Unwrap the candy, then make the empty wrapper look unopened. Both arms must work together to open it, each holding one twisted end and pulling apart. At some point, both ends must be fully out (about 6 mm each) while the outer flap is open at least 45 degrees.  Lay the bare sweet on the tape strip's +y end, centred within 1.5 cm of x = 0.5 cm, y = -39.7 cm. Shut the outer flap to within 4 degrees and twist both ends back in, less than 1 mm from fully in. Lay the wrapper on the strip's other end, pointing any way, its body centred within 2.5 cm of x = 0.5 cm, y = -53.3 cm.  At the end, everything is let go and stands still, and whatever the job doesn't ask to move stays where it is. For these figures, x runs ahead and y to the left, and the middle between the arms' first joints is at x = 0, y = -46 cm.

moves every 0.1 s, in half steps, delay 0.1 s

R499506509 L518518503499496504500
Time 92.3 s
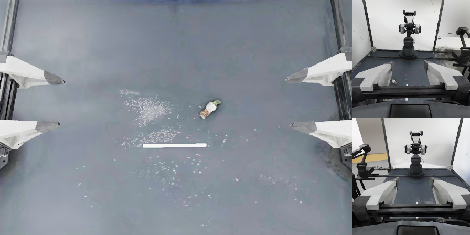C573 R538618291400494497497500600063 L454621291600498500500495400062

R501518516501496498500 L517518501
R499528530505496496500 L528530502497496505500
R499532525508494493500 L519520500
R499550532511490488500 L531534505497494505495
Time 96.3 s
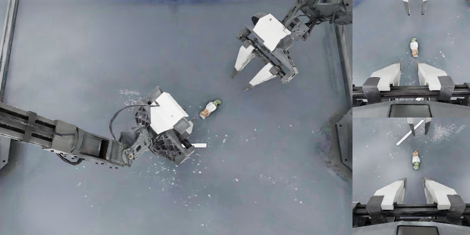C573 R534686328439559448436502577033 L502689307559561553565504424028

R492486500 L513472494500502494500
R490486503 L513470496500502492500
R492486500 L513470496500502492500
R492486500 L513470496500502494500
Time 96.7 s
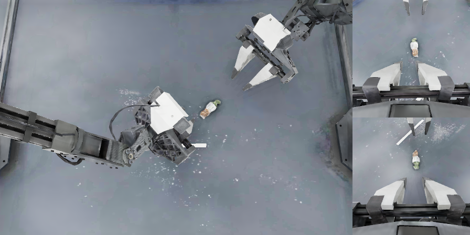C573 R534686328439559448436502577033 L502689307559561553565504424028

R490484501 L513472494500502494500
R490486503 L511472497500502494500
R490486501 L515468495500502492500
R490484501 L513470496500502492500
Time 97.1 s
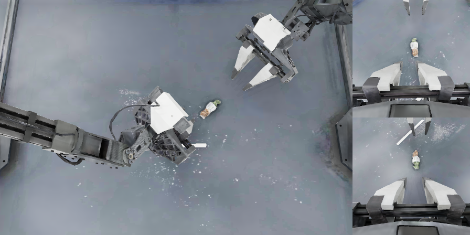C573 R534686328439559448436502577033 L502689307559561553565504424028

R492486500 L513470494500502492500
R492486500 L513470496500502494500
R490484503 L513472494500502494500
R490486503 L513470496500502494500
R492486500 L515470493500502494500
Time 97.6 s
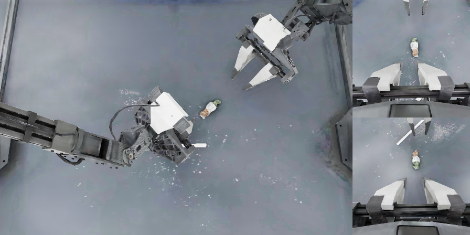C573 R534687328439559448436502577033 L502689307559561553565504424028

R490486501 L513472496500502494500
R479496492503498503500 L513472496500502492500
R466506483503496503500 L513470496500502492500
R455514476503494503504 L513472496500502494500
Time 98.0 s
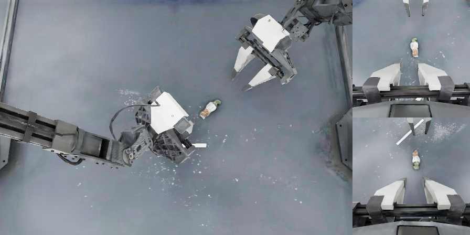C573 R533688327439560447436503577033 L502689307559561553565503424028

R453512475503494503500 L513470494500502494500
R458508479503496503500 L513472494500502494500
R464504486504498505500 L511470497500502494500
R475496493504498505500 L511472497500502494500
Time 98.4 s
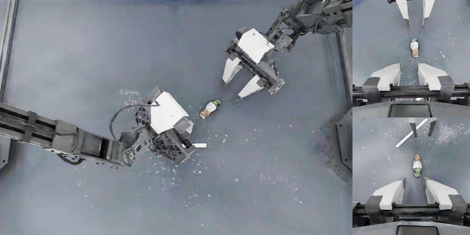C573 R527692323442560445433503575036 L502689307558561553565503424028

R477494494 L513472496500502494500
R475492495504500505500 L515470493500504492500
R475494493 L515470493500504492500
R475494493504498505500 L513470494500502494500
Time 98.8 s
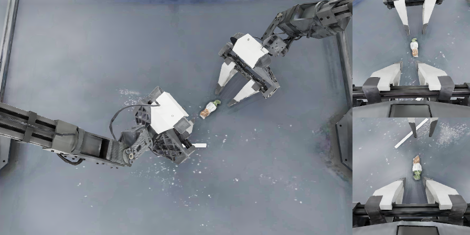C573 R525694321442560445433503574036 L503689307559561553565503424028

R477492492504498505500 L511472495500502494500
R477492492 L511472497500502494500
R480490496 L513470496500502492500
R483486499 L513470496500502492500
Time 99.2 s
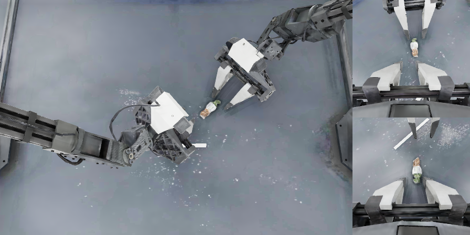C573 R523696319442560445432503574036 L502689307559561553565503424028

R485484500 L513470494500502494500
R488484502 L513470496500502494500
R488484502 L511472495500502494500
R487484500 L513472496500502494500
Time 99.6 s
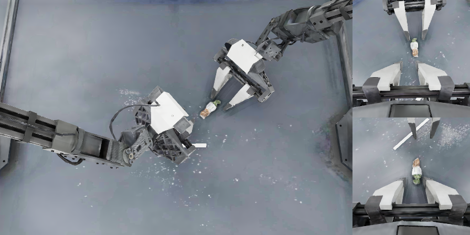C573 R523696320442560445432503574036 L502689307558561553565503424028

R487484500 L513470496500502492500
R488484502 L513470496500502494500
R488484502 L513470494502504493500
R488482502 L513470494500502494500
R488484502 L511472497500502494500
R488484502 L513472496500502494500
R488484502 L513470496500502492500
R488484502 L513470494500504492500
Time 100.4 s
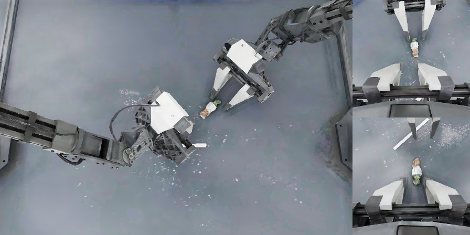C573 R523696320442560445433503574036 L502689307558561553565504424028

R480484498 L513470494500504494500
R473486494 L511472495500502494500
R472490490 L511472495500502494500
R476492489 L511470495500502494500
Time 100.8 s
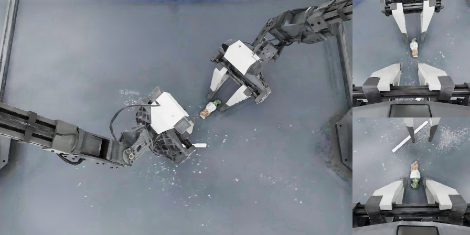C573 R520695318442560445432501573036 L503689307559561553565503424028

R481496491 L511472497500502494500
R481496493 L511470497500502494500
R483500493 L511472497500502494500
R483500493 L513470494500502494500
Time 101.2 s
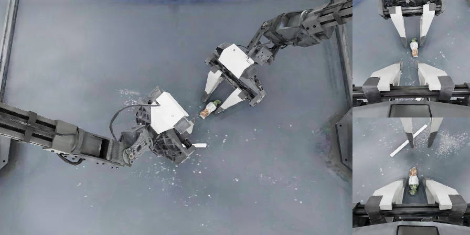C573 R518696317441560445432500573036 L502689307558561553565503424028

R488500493 L513472494500502494500
R491498497 L513470496500502492500
R494496500 L514470498500502492500
R494496500 L513470496500502494500
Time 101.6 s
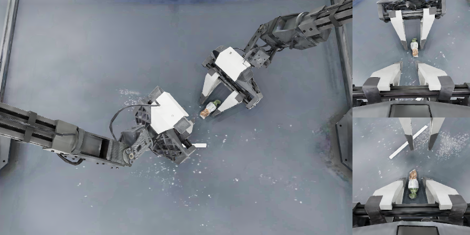C573 R516696316441560445432500573036 L502689307558561553565503424028

R496494501 L513470494500502494500
R494494502 L513472494500502494500
R496494501 L513470496500502492500
R496494499 L513470496500504492500
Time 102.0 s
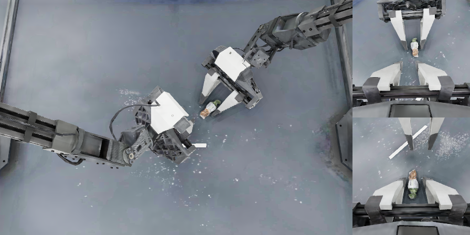C573 R516696316441560446432500573036 L502689307558562553565503424028

R496494501 L513472496500504494500
R498496499 L511470495500502494500
R496496499 L511470495500502494500
R498496499 L511472495500502494500
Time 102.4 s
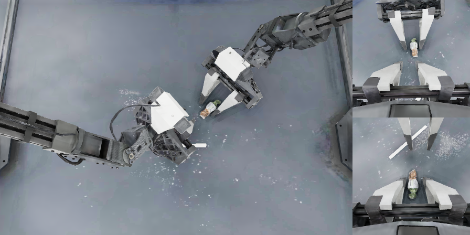C573 R516696316441560446432500573036 L503689307559561553565503424028

R498496499 L511472497500502494500
R496494499 L511470497500502494500
R498496499 L511470497500502494500
R499500498 L513470494500502492500
R502502499 L513470496501502491500
R503504497 L513472494502504493500
R504504499 L511472497500502494500
R504502499 L511472497500502494500
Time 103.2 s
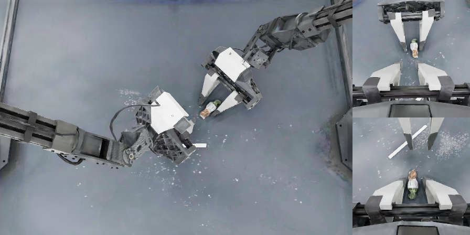C573 R516697316441560446432499573036 L503689307559561553565503424028

R503500497 L511472495500502494500
R504498499 L511472495500502494500
R504498499 L511472495500502494500
R504498499 L511472497500502494500
R503498497 L511472497500502494500
R504498499 L511472495500502494500
R504498499 L511472495500502494500
L511472495500502494500
L511472497500502494500
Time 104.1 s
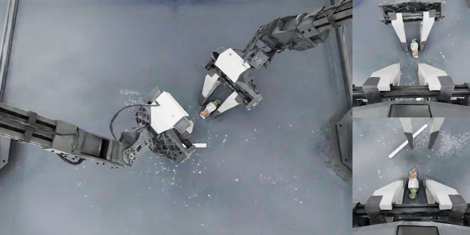C573 R516697316441560446432500573036 L503689307559561553565503424028

L511472497500502494500
L511472497500502494500
R499500498 L511472497500502494500
R500500500 L511472497500502494500
R500500500500500500494 L511472495500502494500
R500500500500500500494 L511472495500502494500
R500500500500500500488 L513472494500504494500
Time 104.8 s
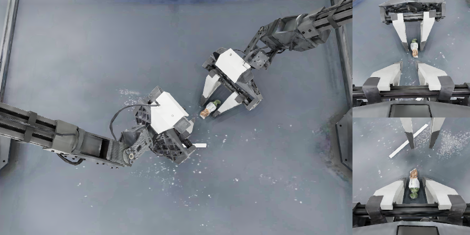C573 R516697316441560446432500574033 L503689307559561553565503424028

R500500500500500500488 L511472497500502494500
R500500500500500500488 L511472497500502494500
R500500500500500500488 L511472495500504494500
R500500500500500500489 L511472497500502494500
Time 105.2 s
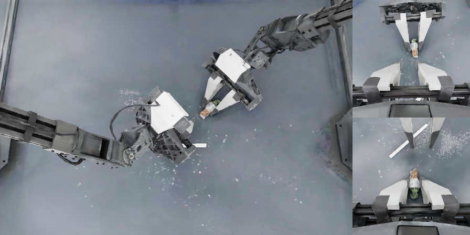C573 R516697316441560446432500574021 L503689307559561553565503424028

R500500500500498500494 L511472495500502494500
R500500500500500500494 L511472495500502494500
R500500500500500500494 L511472497500502494500
R500500500500500500504 L511472497500502494500
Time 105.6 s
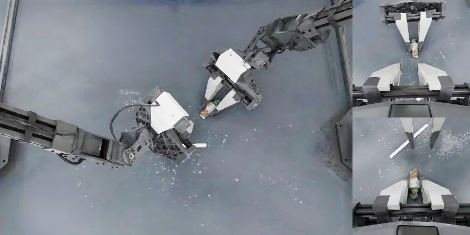C573 R516697316441560445432500573021 L503689307559561553565503424028

L511472495500502494500
L511472495500502494500
L511472497500502494500
L511474497500502494500
L511472497500502494500
L511472497500502494500
L511472495500504494500
L511474497500502494500
L511472497500502494500
L511472495500502494500
L511474497500502494500
R498488501502502501500 L491464497496506493500
R498478501 L472456496493512492500
R491462499507510504500 L450444494488518489500
R488452495512516505500 L437440500484520488500
R477442486519522507500 L432440502482522489500
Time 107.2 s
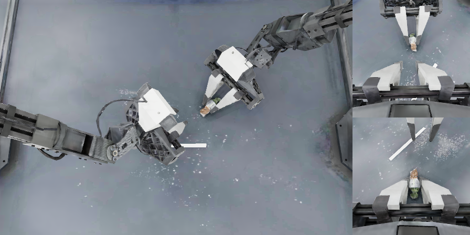C573 R516693316438560449435497576021 L497685305564562545559497419028

R471438480521526508500 L432442504480526489500
R459436475521530508500 L439450500480530489500
R454436474521534508500 L450456501480530489500
R468458483514522506500 L465470500488522493500
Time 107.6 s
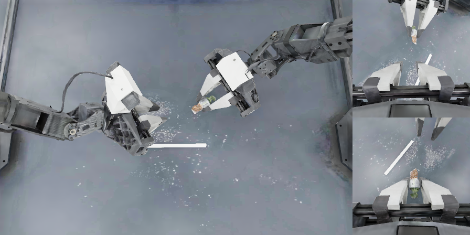C573 R509681313428563471451482585021 L486676304574562524545478414028

R466464479514522506500 L478476503494520495494
R476478491509516503500 L484482501494520495494
R469472480514520504500 L489480503496520495500
R477478486509512503500 L486482502496520495500
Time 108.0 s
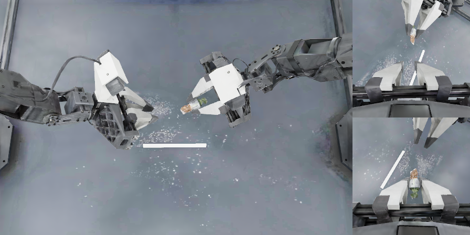C573 R505677311424562483460475588021 L484674304578562513538470412022

R484486488505508503500 L488486502499516496500
R475484487510514505500 L492488502496522495500
R465478488515522508500 L498486501491526492500
R468480476512520505500 L497488503491524492500
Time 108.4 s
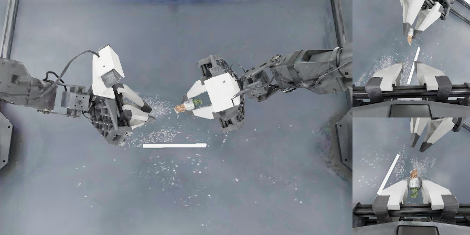C573 R502675309421562494467467589021 L483673303580561501529464412022

R471484482506520506500 L502492501491526492500
R474484491504520507500 L502498499496518495500
R470486490505522509500 L509496501494516494500
R470490490504522507500 L511492501492514494500
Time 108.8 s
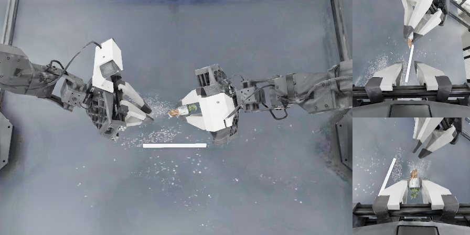C573 R499673307420560506475458587021 L482674302580558487517457411022

R470496490505524509500 L514494506489514493500
R474506491505528509500 L515496508491514492500
R477508492507526508500 L516494505491514492500
R482510495507522508500 L515494508491512492495
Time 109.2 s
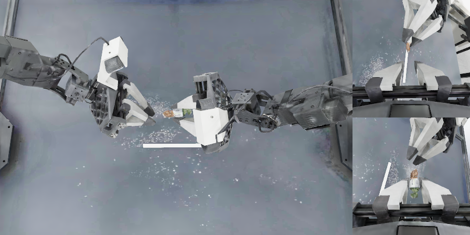C573 R497673305419556519487451586021 L483675301580555476508450414022

R482510497509520508500 L514496506491510492495
R484508496508514506500 L515494508494506494500
R484502495506506505500 L511492507496502495500
R486500494 L509488510
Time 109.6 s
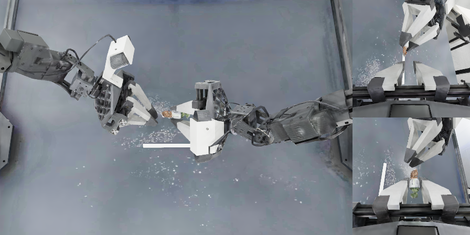C573 R496675306420552531498447585021 L485676301579552468502446416018

R484496495 L507488508
R486496494 L507488508
R485498492 L505488509
R485498492 L505488509
R485498492 L505488509
R486496494 L507486510
R485496492 L507486510
